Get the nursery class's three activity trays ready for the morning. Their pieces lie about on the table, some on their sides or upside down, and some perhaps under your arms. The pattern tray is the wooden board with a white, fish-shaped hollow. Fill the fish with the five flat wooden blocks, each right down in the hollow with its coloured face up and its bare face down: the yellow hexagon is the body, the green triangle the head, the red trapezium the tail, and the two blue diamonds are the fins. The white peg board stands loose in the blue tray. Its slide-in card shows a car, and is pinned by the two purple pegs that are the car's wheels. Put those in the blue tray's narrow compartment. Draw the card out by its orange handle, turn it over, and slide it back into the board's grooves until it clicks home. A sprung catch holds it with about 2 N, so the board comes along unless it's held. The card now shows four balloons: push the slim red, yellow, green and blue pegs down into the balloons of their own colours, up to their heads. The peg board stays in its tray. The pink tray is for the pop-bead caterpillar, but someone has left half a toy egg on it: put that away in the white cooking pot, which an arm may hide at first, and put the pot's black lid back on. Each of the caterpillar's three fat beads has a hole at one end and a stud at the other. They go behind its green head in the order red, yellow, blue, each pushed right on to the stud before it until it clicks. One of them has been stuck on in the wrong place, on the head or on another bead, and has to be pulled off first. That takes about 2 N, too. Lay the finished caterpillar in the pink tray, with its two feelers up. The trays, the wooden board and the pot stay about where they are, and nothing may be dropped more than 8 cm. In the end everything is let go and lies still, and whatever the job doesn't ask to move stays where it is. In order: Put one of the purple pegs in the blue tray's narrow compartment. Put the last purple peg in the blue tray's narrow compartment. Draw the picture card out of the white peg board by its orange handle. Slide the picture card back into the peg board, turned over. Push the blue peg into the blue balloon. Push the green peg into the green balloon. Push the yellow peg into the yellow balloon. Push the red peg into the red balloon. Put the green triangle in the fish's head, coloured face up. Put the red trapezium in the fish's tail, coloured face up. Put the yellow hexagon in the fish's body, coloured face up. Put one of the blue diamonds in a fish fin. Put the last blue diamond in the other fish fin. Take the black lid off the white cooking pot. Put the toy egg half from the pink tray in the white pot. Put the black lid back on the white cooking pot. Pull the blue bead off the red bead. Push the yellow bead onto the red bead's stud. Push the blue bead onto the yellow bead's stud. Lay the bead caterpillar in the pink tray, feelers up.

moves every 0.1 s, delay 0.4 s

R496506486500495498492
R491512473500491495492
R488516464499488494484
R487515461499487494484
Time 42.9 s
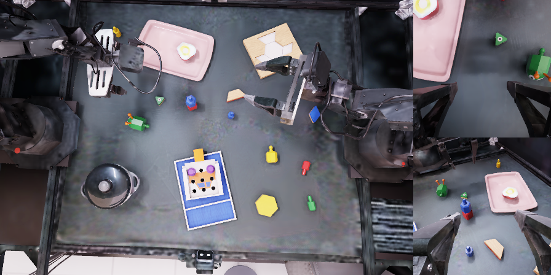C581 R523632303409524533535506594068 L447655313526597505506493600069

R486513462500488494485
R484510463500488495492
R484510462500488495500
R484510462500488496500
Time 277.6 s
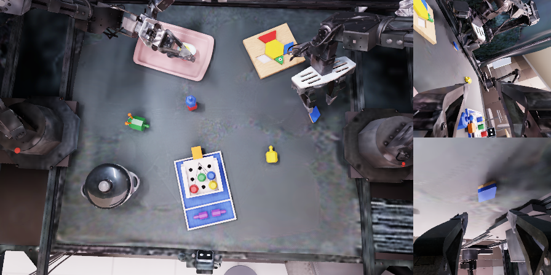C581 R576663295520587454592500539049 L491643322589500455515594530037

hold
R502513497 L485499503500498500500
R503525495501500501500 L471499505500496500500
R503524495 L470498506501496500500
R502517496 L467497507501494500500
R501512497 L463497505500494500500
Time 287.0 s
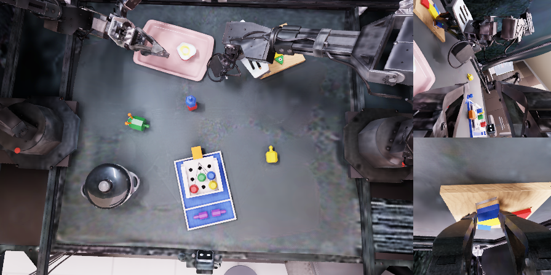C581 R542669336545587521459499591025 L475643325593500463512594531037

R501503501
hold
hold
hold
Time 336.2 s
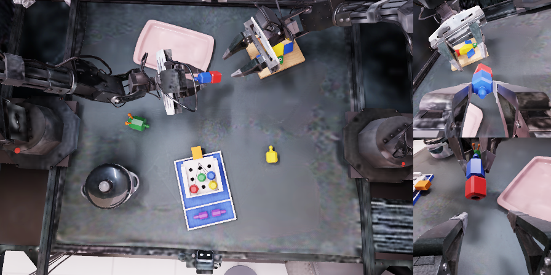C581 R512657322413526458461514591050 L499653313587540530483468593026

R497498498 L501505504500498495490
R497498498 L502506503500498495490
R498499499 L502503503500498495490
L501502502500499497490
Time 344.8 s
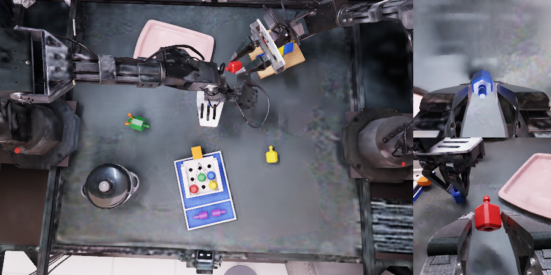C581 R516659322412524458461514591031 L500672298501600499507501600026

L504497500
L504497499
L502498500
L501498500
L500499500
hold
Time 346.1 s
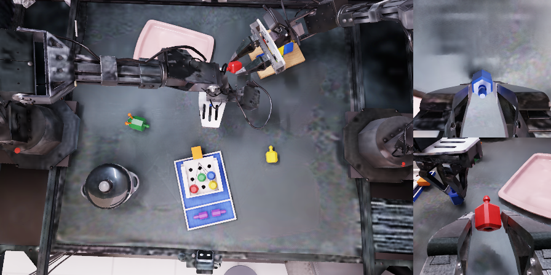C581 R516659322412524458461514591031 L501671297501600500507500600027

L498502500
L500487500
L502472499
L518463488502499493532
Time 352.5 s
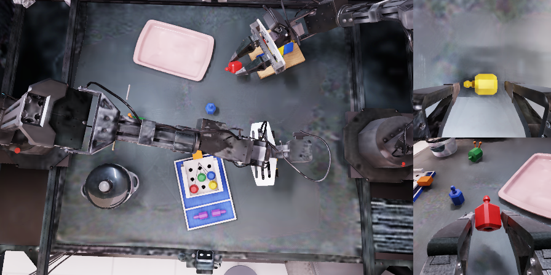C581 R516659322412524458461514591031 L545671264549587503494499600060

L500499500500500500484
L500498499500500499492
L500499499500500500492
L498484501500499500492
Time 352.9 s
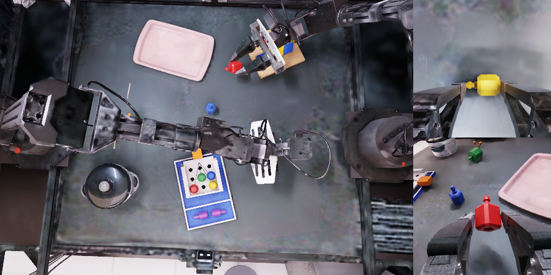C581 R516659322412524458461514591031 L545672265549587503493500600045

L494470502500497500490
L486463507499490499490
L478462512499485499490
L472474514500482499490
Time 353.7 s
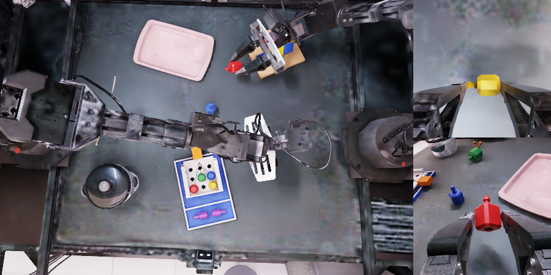C581 R516659322412524458461514591031 L540663269548587509479502598044

L468495514502482499490
L467500515502483499490
L468504514502484500490
L475504509502489500490
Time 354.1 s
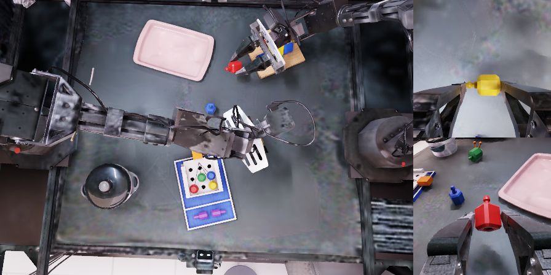C581 R516659322412524458461514591031 L531661276544587520455502589044

L483509506502494501490
L488512504502497501490
L491514502
L492515501502499502490
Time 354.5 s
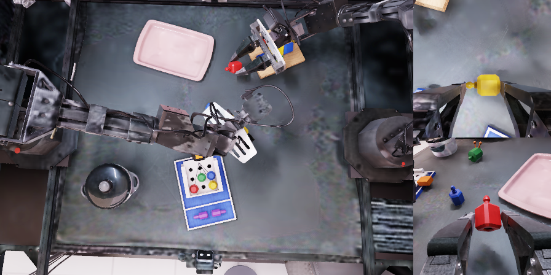C581 R516659322412524458461514591031 L521662282539587530436502577044

L492515501
L492516500
L492516500
L491516499501500503490
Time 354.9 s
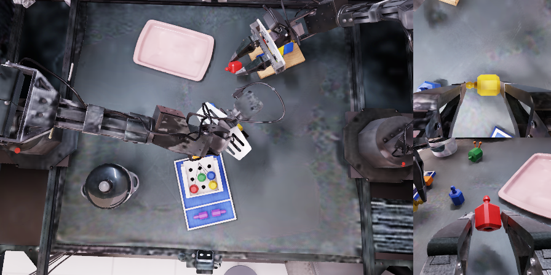C581 R516659322412524458461514591031 L518665284538586533432502573044

L492514499
L492514500501499503490
L492514500501499503490
L492512500
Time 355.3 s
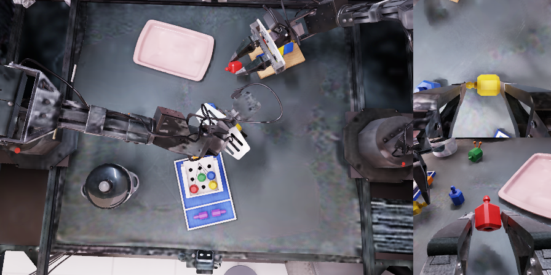C581 R516659322412524458461514591031 L518667284538586534431502573044

L493511499501500503490
L494509498
L493509499
L494508499
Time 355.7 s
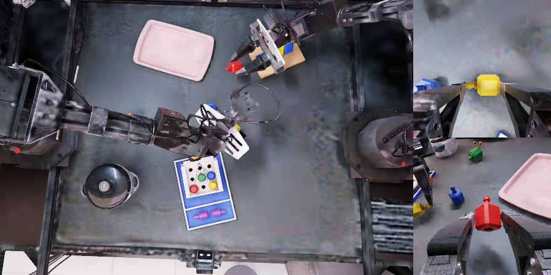C581 R516659322412524458461514591031 L517669285537586534430502572044

L495507499
L494507500
L497504499
L498502498
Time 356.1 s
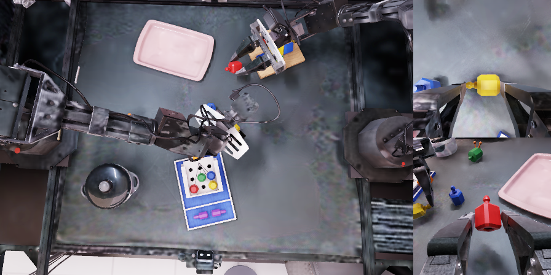C581 R516659322412524458461514591031 L517670285537586534430501572044

L499501499
hold
hold
hold
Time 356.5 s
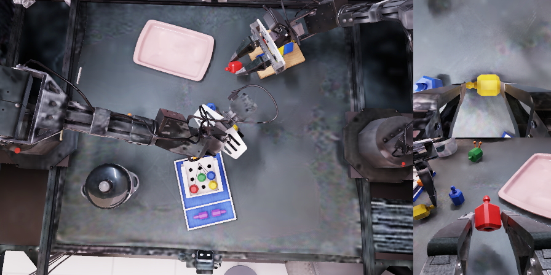C581 R516659322412524458461514591031 L516671285535587535430500571044

R510490500499502500490 L500499499500501500514
R521479501499503500490 L500501499500501500509
R526473501499504500490 L500500499500500500506
R533468503500505500490 L498485497500501499500
R537463501501506500490 L497469493501503499500
R527474500500504500490 L499459495503508494500
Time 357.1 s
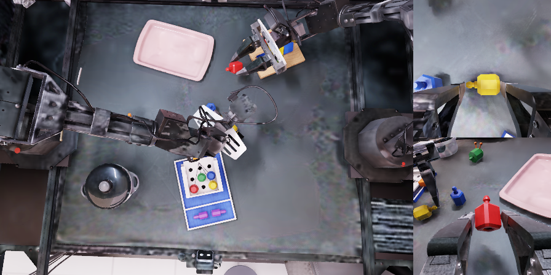C581 R518657322412523459461515591031 L515671285535587535430499572050

R514489500 L502456497505513489500
R504500498 L503463501506517487500
R502502497 L504470503506518487500
R502502498 L503479504506519489500
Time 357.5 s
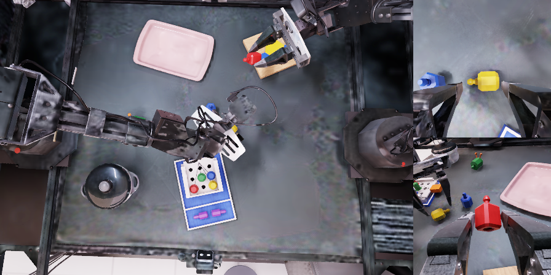C581 R528645323409523465467514593031 L514668284536586535432498573054

R501502498 L503483504505520490500
R500501498 L503487507505520491500
L502489508505520491500
L502491507504520492500
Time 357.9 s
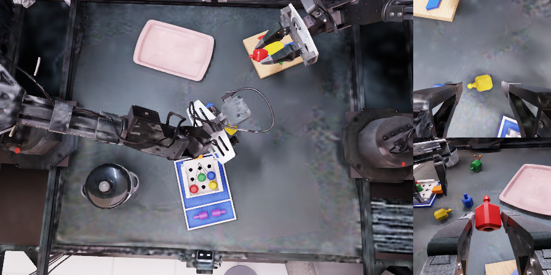C581 R530643323409523466468514594031 L515658282553579532448501585054

L502492506503521493500
L502492506502521494500
L501493507501520494500
L501492506500520495500
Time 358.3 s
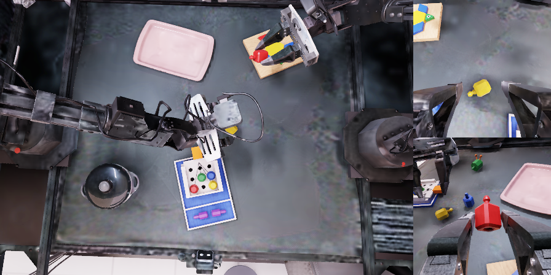C581 R531644323409523465468514594031 L515656282567571520472499596054

L500493505500520496500
L500493505500522497500
L500495506501523498500
L502493506501522498500
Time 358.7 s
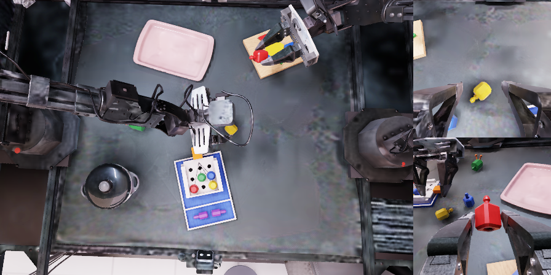C581 R531644323409523465468514594031 L516656283575566503498497600054

L503495507501521499500
L503497507501521500500
L503499507500521500500
L503502508500520501500
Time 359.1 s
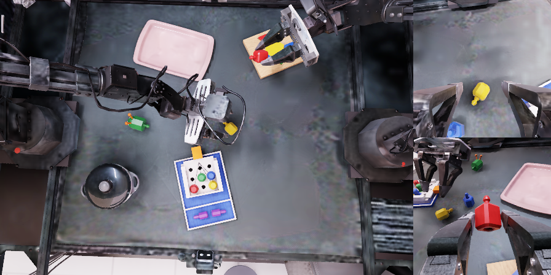C581 R531644323409523465468514594031 L515655282574565483525497597054

L503506507501520502500
L504509508501515503500
L504508507500510502500
L504507508500506502500
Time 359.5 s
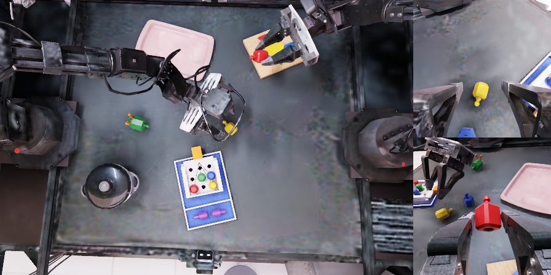C581 R531644323409523465468514594031 L514655282566566464550496586054

L504506507500504501500
L504504508499502500500
L504502507499501500500
L505501507499501500500
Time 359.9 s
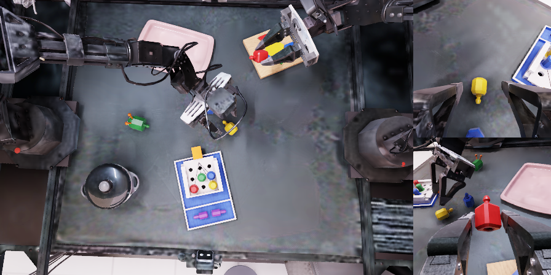C581 R531644323409523465468514594031 L514659283555569453566498575054

L505502508499502500500
L505501507499502500500
L505499508
L505496508
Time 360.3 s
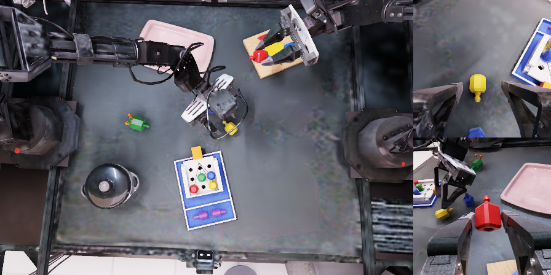C581 R531644323409523465468514594031 L514662283551571451570499571054

L505495507
L506495506499498498500
L504497506
L503497504
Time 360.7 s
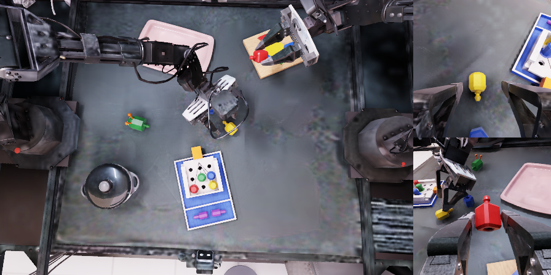C581 R531644323409523465468514594031 L514664283547572449573501569054

L501499501
L501499500
hold
hold
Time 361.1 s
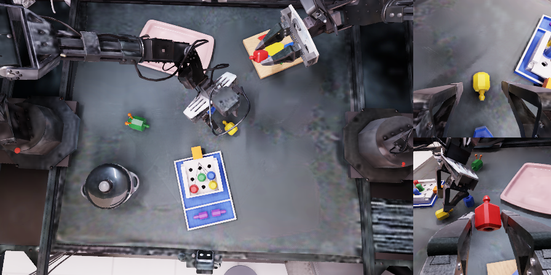C581 R531644323409523465468514594031 L515663284549571449572500570054

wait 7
L504514495501498500500
L508526490500497500500
L506525489
L502518488
L501513490
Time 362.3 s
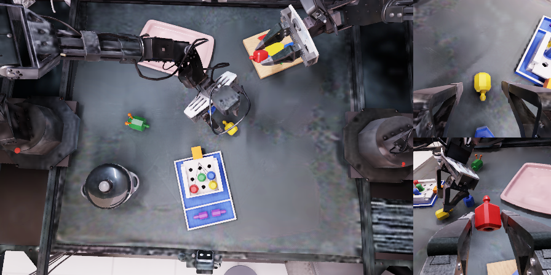C581 R531644323409523465468514594031 L515663285550571449571500570054

L500510493
L499506495
L499503495
L499502495
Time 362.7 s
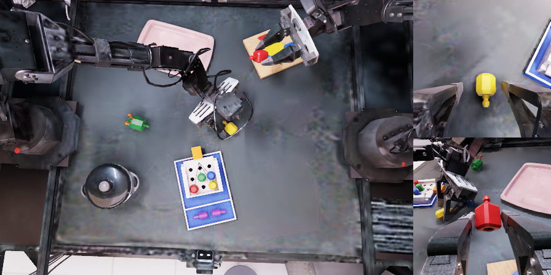C581 R531644323409523465468514594031 L518670283551570451569499572054

L499502495
L499502495
R496500497495501499490 L498502496500500500492
R492501494490502498490 L499502497500500500492
R488503491486502498490 L498502498500500501484
R487503488485501498490 L499501498500500501484
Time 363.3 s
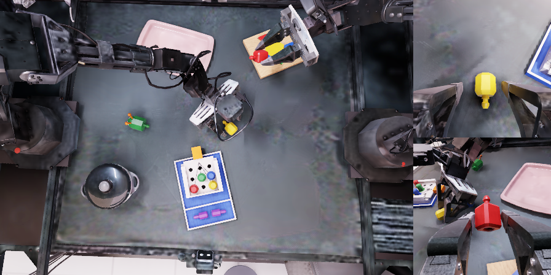C581 R531644323409523465468514594031 L518671283551570451569500572054

R488503489485502498490 L499500500500500500484
R488501490485501498490 L499501501500500500484
R489502490486501497490 L497486503501498499484
R489502490486501498490 L494471506502496499484
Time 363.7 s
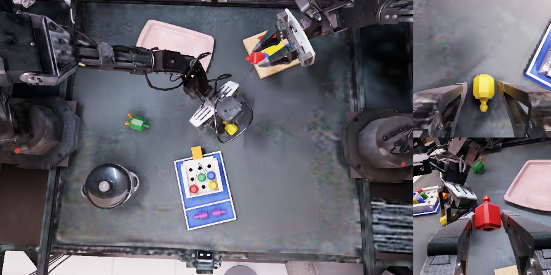C581 R528644321409521465471526592031 L518671282551570451570499572038

R492501493491501499490 L496469506502496498492
R492501493490501499490 L492468511506492494492
R491501491488501498490 L484470514508487492492
R489502489486500497490 L480471519511484491490
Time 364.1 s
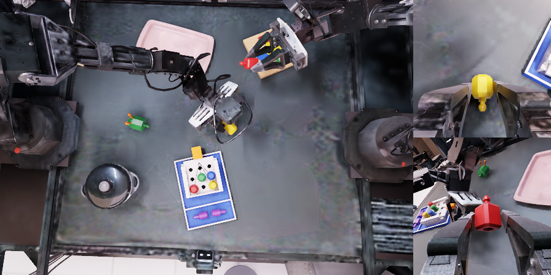C581 R524645318408517464474544586031 L517670282551571452569500573027

R488502489486500497490 L478476521513483492490
R488502489486500497490 L477482520514483493490
R487501490486501498490 L476485520514483494490
R487500490486501498490 L475486521515483496490
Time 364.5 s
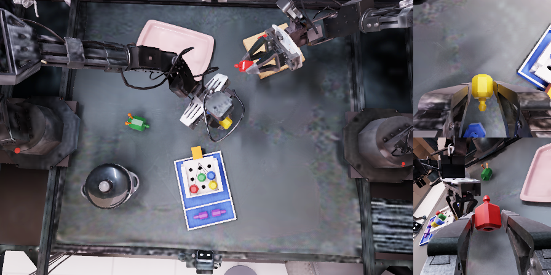C581 R521646316408514464478557579031 L512662285560571462560492580027

R488500491487501498490 L475486521515484497490
R488500490487500498490 L474487522516484498490
R487500491487500498490 L473487522516484499490
R487499491487500498490 L473486522515485500490
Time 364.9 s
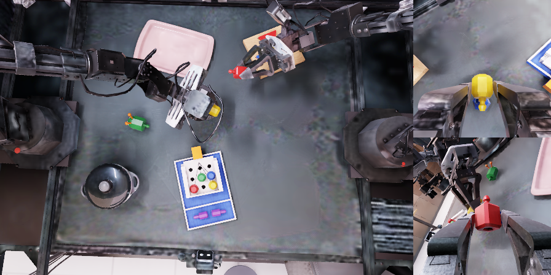C581 R518647313408511463482572567031 L504656292570570487541474587027

R491499494493499499490 L480490516510490501490
R492498495494499500490 L480492515506490502490
R492497496495500500490 L482492514505490501490
R490499494492500499490 L491494509504494500490
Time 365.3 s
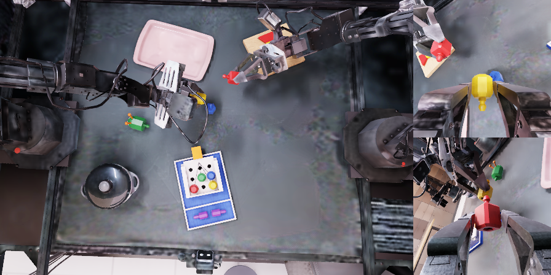C581 R514648310407508463486583553031 L495652300572568514524456587027

R487499491489500498490 L502497503503498500490
R486500490488499498490 L507499500
R486499490489499498490 L509500500
R489498493492499499490 L510500500
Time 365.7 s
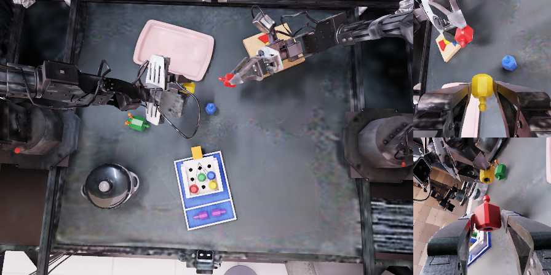C581 R512648308407507463489589544031 L489649305569567529515449584027

R490498494495499500490 L509500501
R492498495496499500490 L508499501
R492498495497499501490 L508498500
R492498494497498501490 L508499500
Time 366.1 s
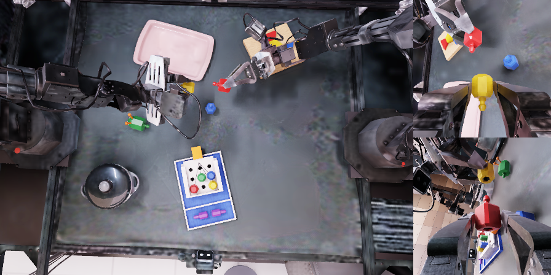C581 R508649305407505462493595530031 L489649305568567530514448584027

R493498494497498501490 L508499501
R493497494497498501490 L508498501
R493497496 L507498501
R495497497 L506499501
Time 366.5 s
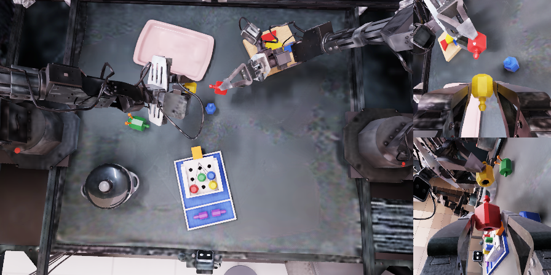C581 R506650304407504462494597523031 L491649305568567530514448584027

R497497497 L506498501
R498496498 L505498501
R497496499 L505498501
R498497498 L504499501
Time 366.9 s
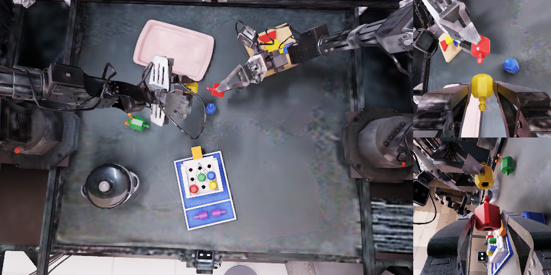C581 R504650303408502462495598519031 L491650305568567530514448584027

R499498498 L502500500
R500498499
R500499499
hold
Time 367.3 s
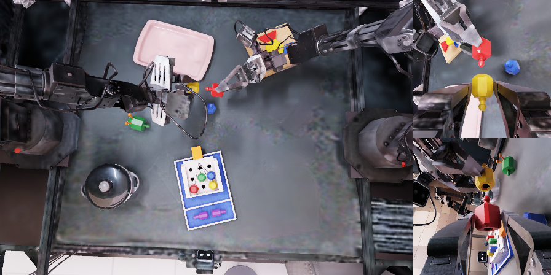C581 R504650302408502461494598519031 L492649305568566530514447584027

L502500499
L504500499
L505500499
L506500499
L507501499
L507501499
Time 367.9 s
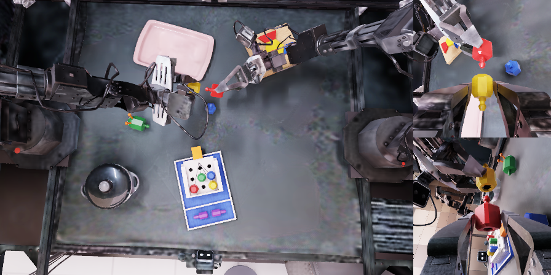C581 R504650302408502461494598519031 L493649305568566530514447584027

L507500500
L507500499
L505499500
L502499500
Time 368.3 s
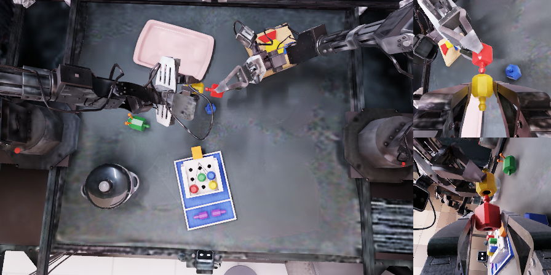C581 R504650302408502461493598519031 L495649305568566530514447584027

L505500500
L508500499
L506500500
L506500500
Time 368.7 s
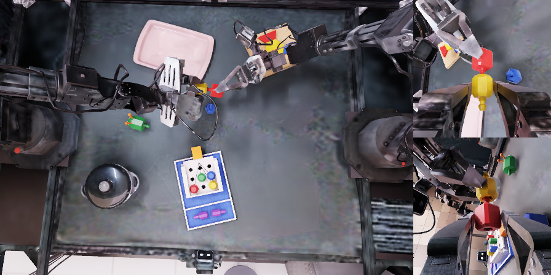C581 R504650302408502461493598519031 L497650304569566530514447584027

L506501499
L507501500
L505500500
R499498499 L504500499
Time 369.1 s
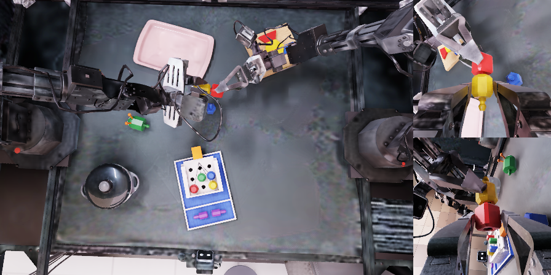C581 R504650302408502461493598520031 L499650304569566530514447584027

R498498498 L504500499
R498498499 L503499499
R498498499 L503499499
R497498500 L503499498
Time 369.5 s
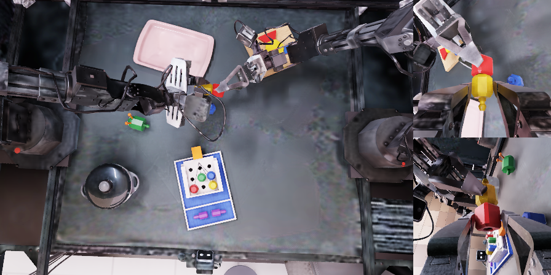C581 R504650302408502460494598520031 L501650304568566531514447584027

R498498498 L503499499
R498498498 L501499500
R497498499 L499499500
R498498499 L497498501
R498497499 L497498500
R498498498 L496499500
R497498498 L497499499
R498498499 L497499500
R498499499 L497499500
R498499499 L498498500
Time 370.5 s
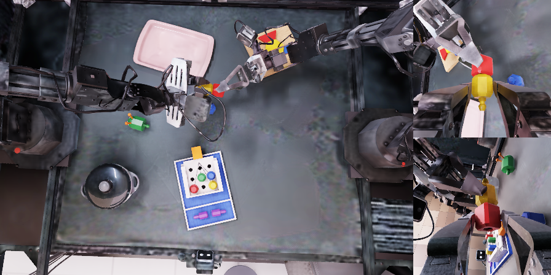C581 R504650302408503460494598520031 L501650305568566531514446583027

R498499499 L497499499
R499498499 L497499500
R498498499 L497499499
R499498499 L497500500
R499499499 L498499500
R499499498 L497500499
R498499498 L497500499
R499499499 L498499500
L497499500
R498499499 L498498500
L498499500499499500515
R499499498 L498500500499500500515
L498499500499500500511
R502502502 L498499500
